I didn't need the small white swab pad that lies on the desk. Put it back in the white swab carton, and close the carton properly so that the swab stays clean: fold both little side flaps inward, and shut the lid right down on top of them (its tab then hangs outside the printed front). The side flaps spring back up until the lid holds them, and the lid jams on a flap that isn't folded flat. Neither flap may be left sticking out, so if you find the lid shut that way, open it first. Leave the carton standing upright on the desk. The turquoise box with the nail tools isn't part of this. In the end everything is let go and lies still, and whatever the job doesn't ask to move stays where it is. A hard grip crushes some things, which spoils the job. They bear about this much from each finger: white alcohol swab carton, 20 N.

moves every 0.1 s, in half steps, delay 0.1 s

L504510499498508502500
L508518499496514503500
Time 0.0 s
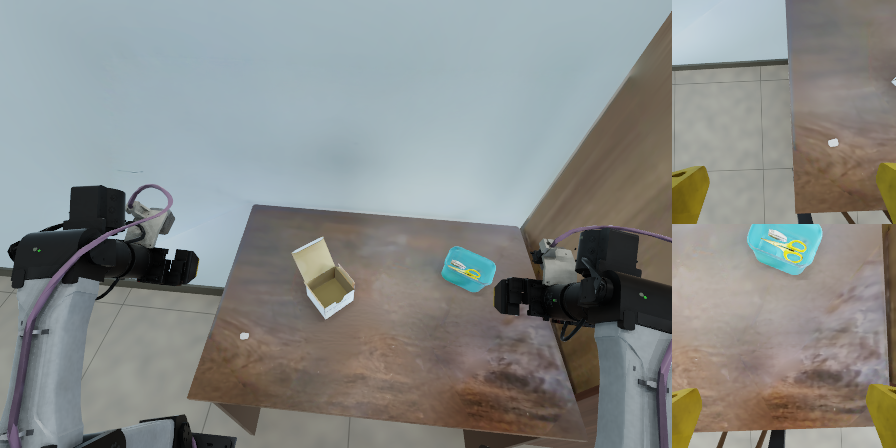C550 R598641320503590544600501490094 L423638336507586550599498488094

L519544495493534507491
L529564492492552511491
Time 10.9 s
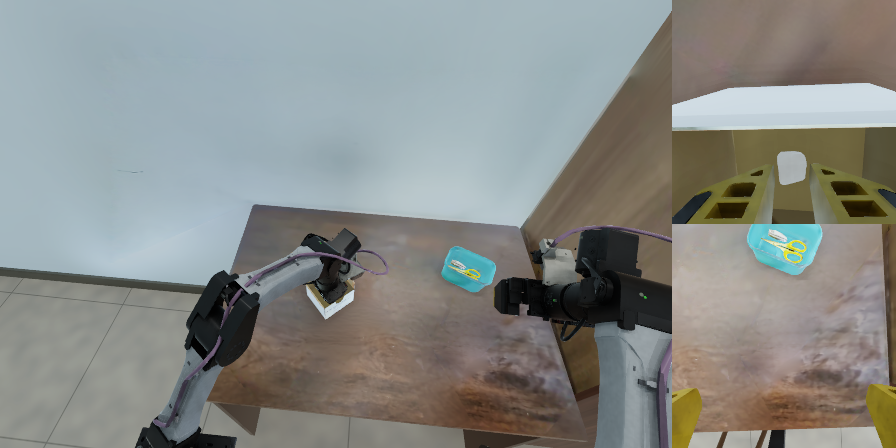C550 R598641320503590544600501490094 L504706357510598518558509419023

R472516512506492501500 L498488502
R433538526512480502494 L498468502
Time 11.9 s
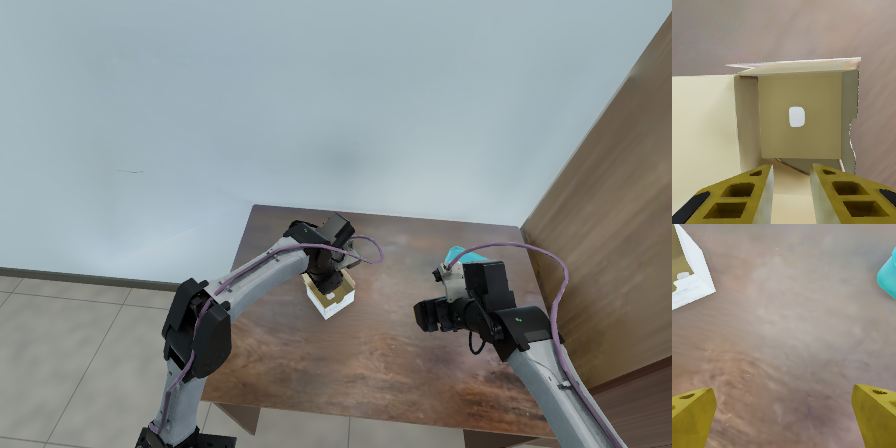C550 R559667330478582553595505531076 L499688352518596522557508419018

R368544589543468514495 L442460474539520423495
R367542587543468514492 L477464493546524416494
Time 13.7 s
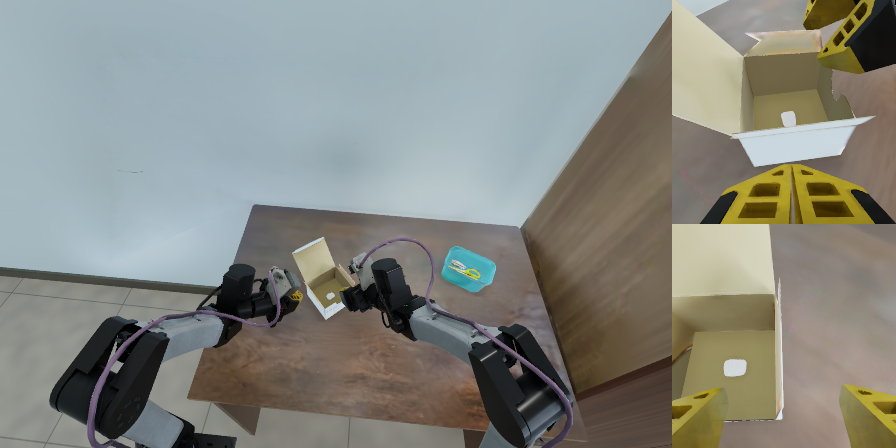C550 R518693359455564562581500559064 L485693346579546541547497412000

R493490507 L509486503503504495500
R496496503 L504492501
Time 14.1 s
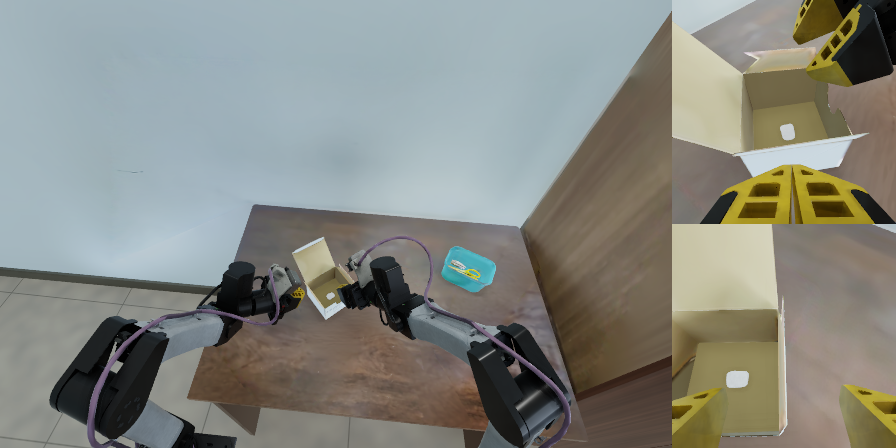C550 R516692360454562564580499559064 L486690347581543540545498411000

L498504498
L498504498
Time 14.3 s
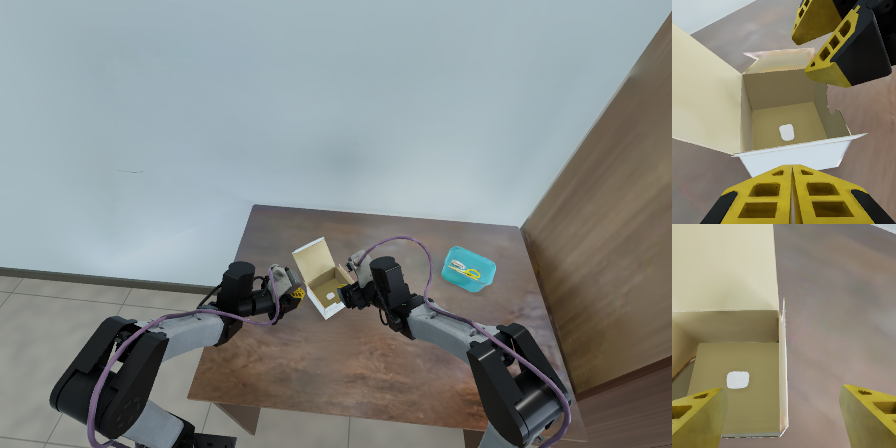C550 R516692360453562564580499559064 L486690347581543540545498411000

L498504498
L498504498
L498504498
L498504498
L498504498
L498504498
L498504498
L498504498
L498504498
L498504498
L498504498
hold
L504504499
L508506501
L517508504
L523508507
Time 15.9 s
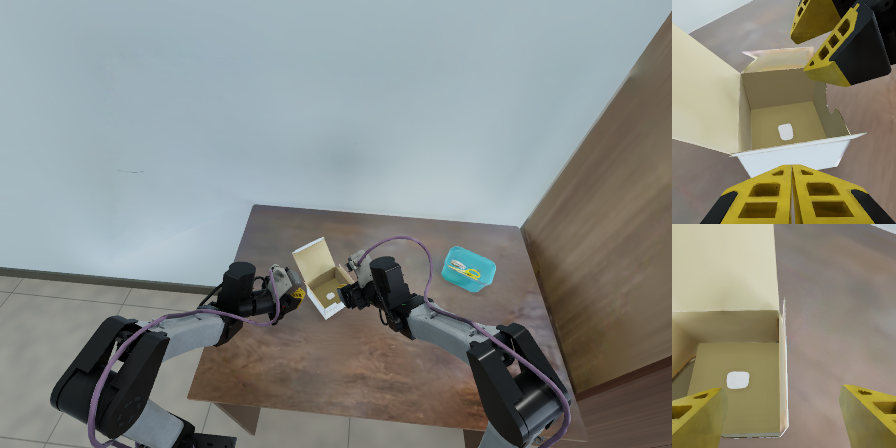C550 R516692360453562564580499560064 L487691346581543539544497410000

L524500513
L521490519
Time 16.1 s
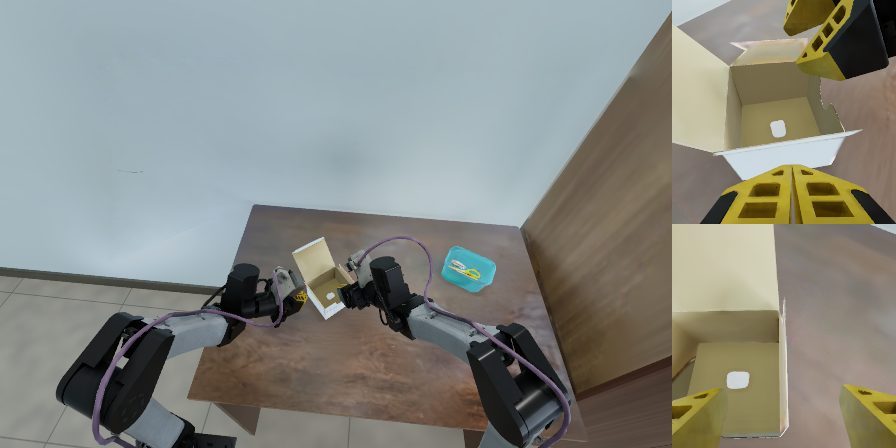C550 R516692360453562564580499560064 L489694345581545537543495410000

L520482525508496499500
L519478530508496499500
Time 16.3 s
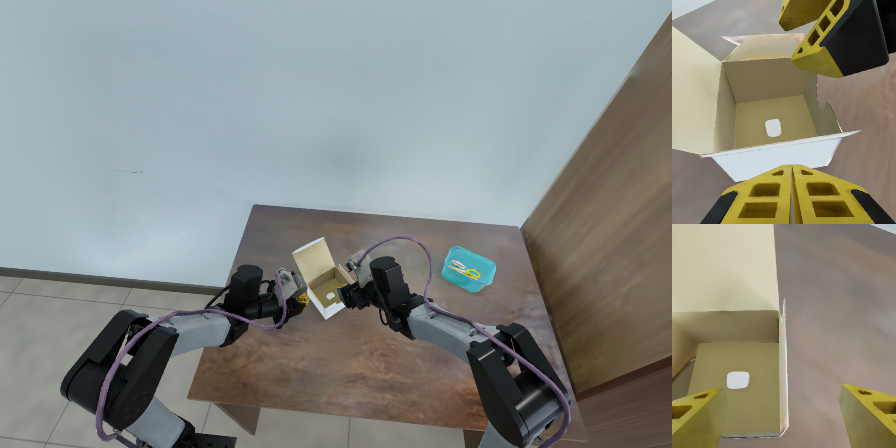C550 R516692360453562564580499560064 L490694345581545537543495410000

L519478530508496499500
L518480528508496499500
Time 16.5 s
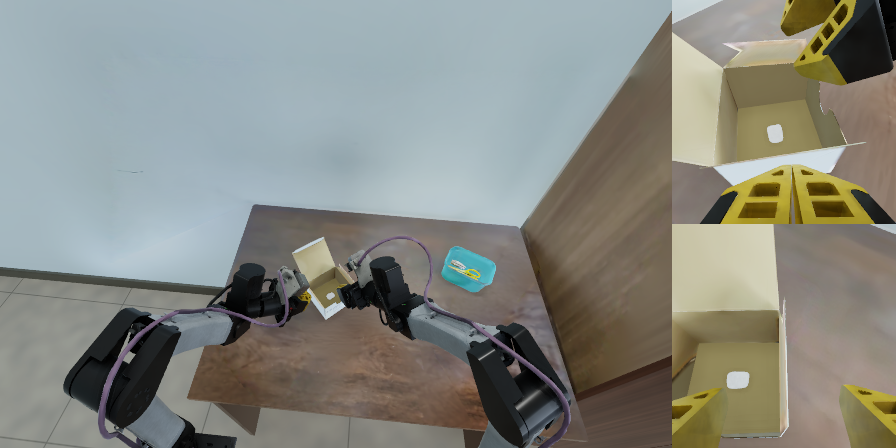C550 R516692360453562564580499560064 L491694346581545537543495410000

L518482526506498499500
L518484524506498499500
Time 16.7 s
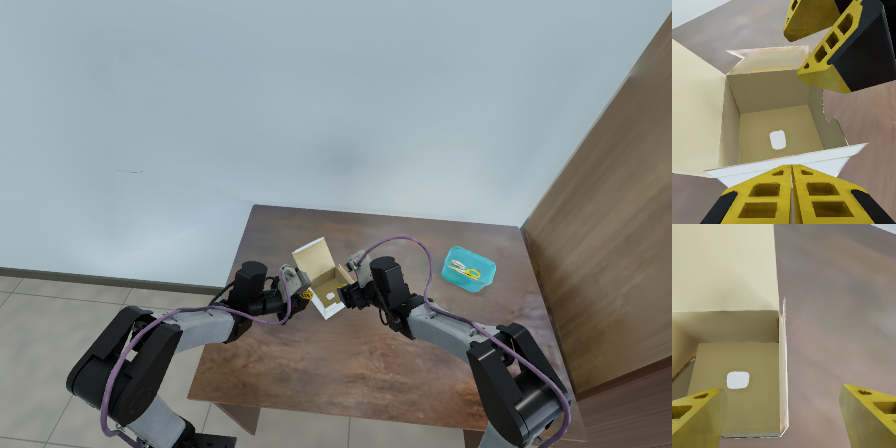C550 R516692360453562564580499560064 L492693347581545537544496410000

L518484526506496499500
L519488521
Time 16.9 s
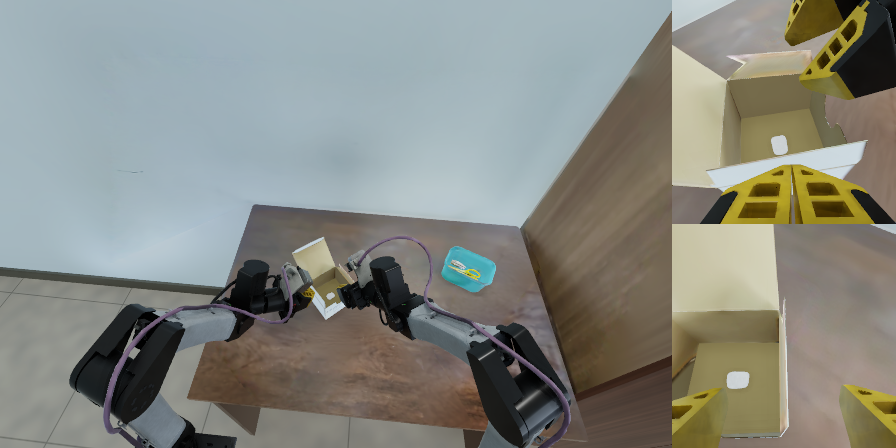C550 R516692360453562564580499560064 L493693348581545537543496410000

L519488521
L518488524
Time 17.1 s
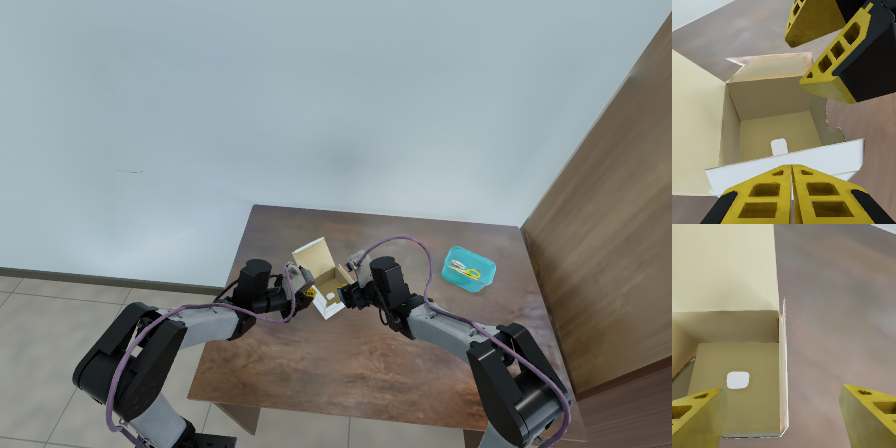C550 R516692360453562564580499560064 L494693349581545537544496410000

L518490528506496499500
L518492528506498499500
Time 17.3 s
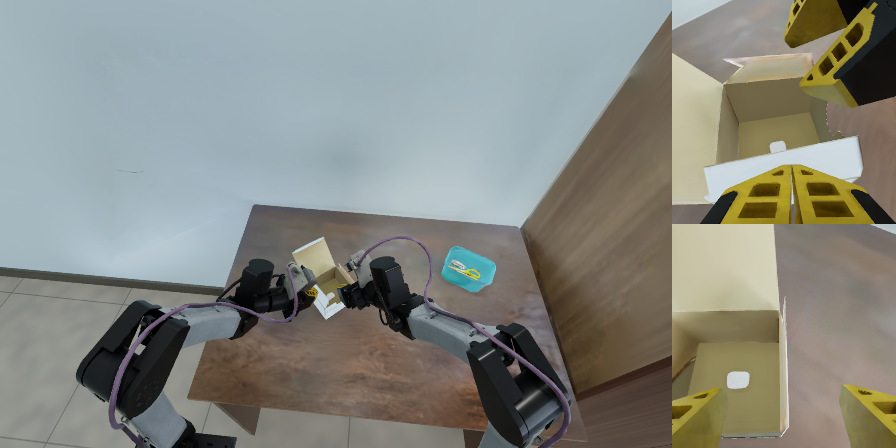C550 R516692360453562564580499560064 L495694349581545537544496410000

L520496525506498499500
L520498525508498497500
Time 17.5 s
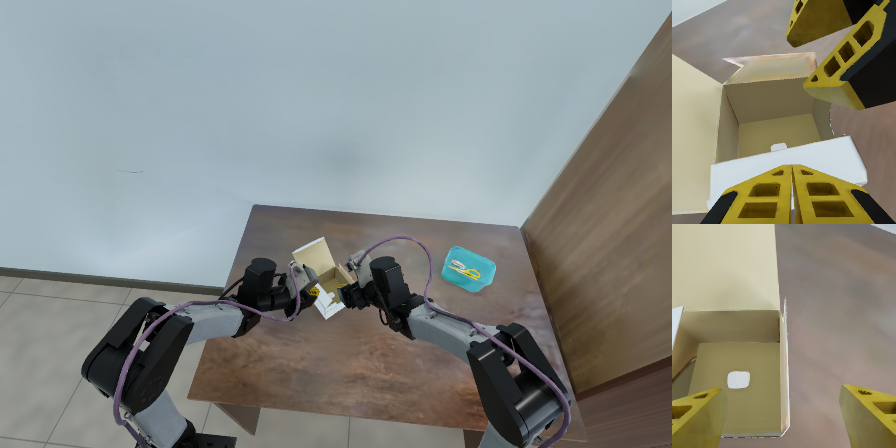C550 R516692360453562564580499560064 L496695350581546537544495410000

L518504524508496497500
L518508526508496497500
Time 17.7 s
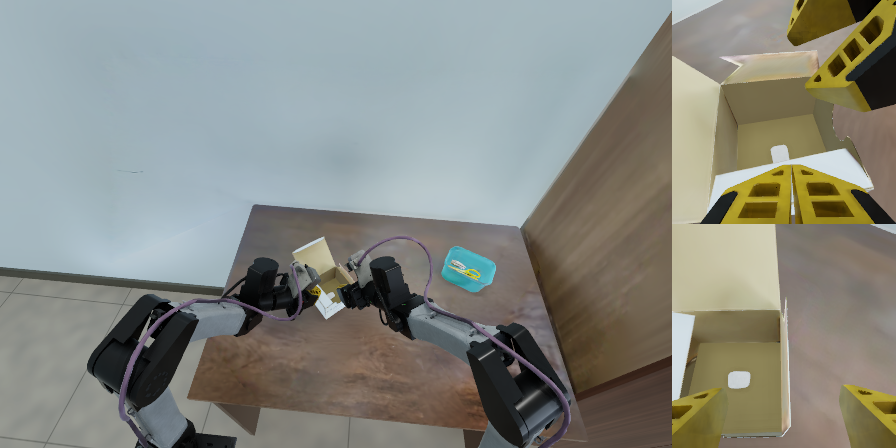C550 R516692360453562564580499560064 L497695351581545537543496410000

L515512522506496499500
L513518518
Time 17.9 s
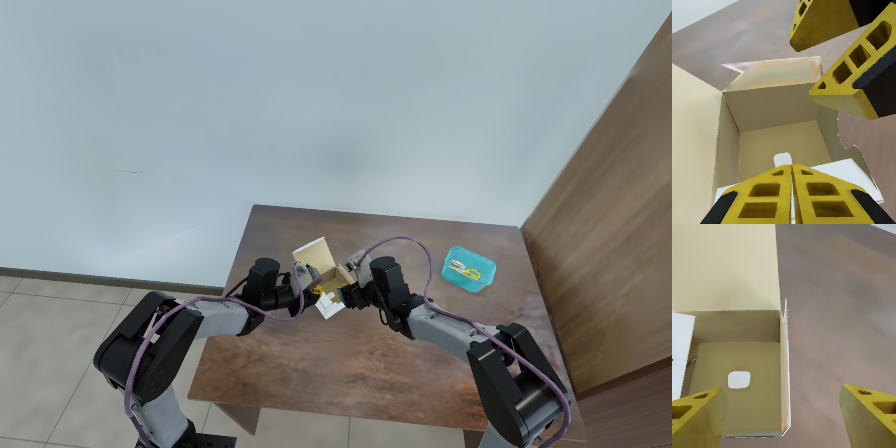C550 R516692360453562564580499560064 L498696352582543538543497410000

L506518511
L503516508
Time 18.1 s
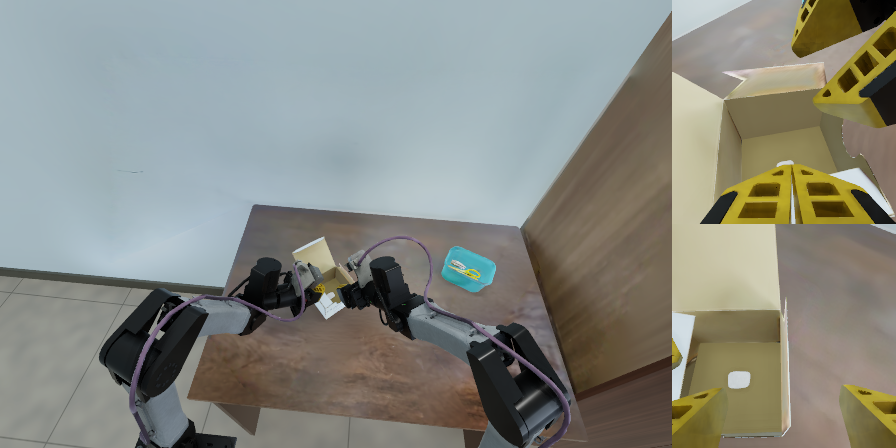C550 R516692360453562564580499560064 L499696353582541538543498410000

L501518504497496505500
L501518504497496505500
